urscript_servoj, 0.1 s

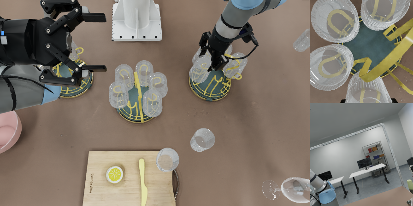R joints 61 -36 63 36 128 69, 594 -65 539, 1 100 0, 94 -1 -33, 87. L joints -38 -107 -120 -88 -117 -173, 388 257 180, 1 -8 -100, 94 33 -2, 67. Camera 834 -16 815, -40 9 -91, 7 100 7
servoj([1.0732, -0.6250, 1.0962, 0.6216, 2.2368, 1.2056]) # right
rq_move(1) # right
servoj([-0.6669, -1.8759, -2.0862, -1.5337, -2.0431, -3.0256]) # left
rq_move(59) # left

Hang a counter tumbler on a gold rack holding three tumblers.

servoj([-0.6539, -1.8661, -2.0570, -1.5757, -2.0325, -3.0382]) # left
rq_move(177) # left
